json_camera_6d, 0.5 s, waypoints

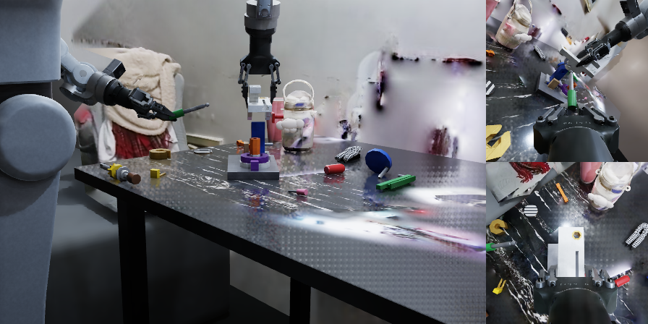R 38 -140 1301, -1 88 47, 100 1 1, 54. L -177 -114 1345, 88 36 -31, -11 -49 -87, 19. Camera 304, 0 -98 -22
{"right": {"position": [0.038, -0.140, 1.301], "rotation": [-0.007, -0.469, 0.883, 1.000, 0.005, 0.011], "gripper": 0.054}, "left": {"position": [-0.177, -0.114, 1.345], "rotation": [0.464, -0.795, 0.389, -0.109, -0.488, -0.866], "gripper": 0.019}}

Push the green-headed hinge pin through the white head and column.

{"right": {"position": [0.038, -0.136, 1.301], "rotation": [-0.011, -0.468, 0.884, 1.000, 0.002, 0.013], "gripper": 0.013}, "left": {"position": [-0.177, -0.114, 1.344], "rotation": [0.463, -0.796, 0.390, -0.108, -0.488, -0.866], "gripper": 0.000}}
